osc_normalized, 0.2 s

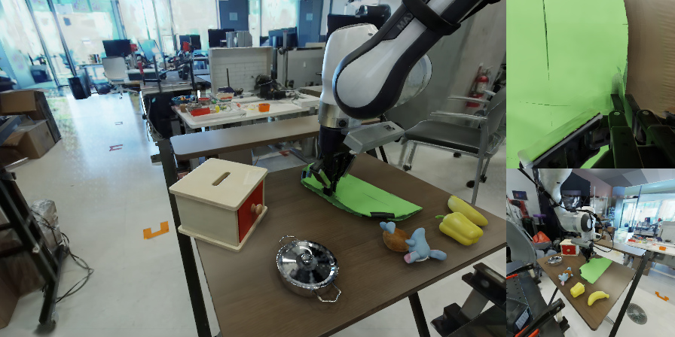R 673 105 29, 0 -1 -100, -22 98 -1, 9. Camera 260 455 357, 83 -31 -46, -36 -93 -3

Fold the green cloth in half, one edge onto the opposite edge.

[0.000, -0.002, -0.002, -0.008, 0.001, -0.001, 0.41]
